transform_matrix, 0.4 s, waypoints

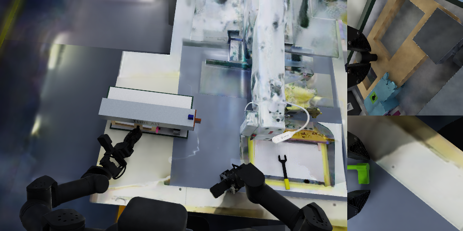R 298 -296 15, -1 1 -100, 77 64 0, 53. L 500 164 72, 85 -34 -39, -3 -78 63, 20. Camera 62 -41 1441, 37 2 -93, 9 -100 1
right matrix: -0.637 0.771 -0.009 0.298 0.771 0.637 0.014 -0.296 0.016 0.002 -1.000 0.015; gripper: 0.053
left matrix: 0.520 -0.027 0.853 0.500 0.523 -0.780 -0.344 0.164 0.675 0.626 -0.392 0.072; gripper: 0.020

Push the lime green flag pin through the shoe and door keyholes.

right matrix: -0.637 0.771 -0.010 0.297 0.771 0.637 0.014 -0.296 0.017 0.001 -1.000 0.015; gripper: 0.012
left gripper: 0.033
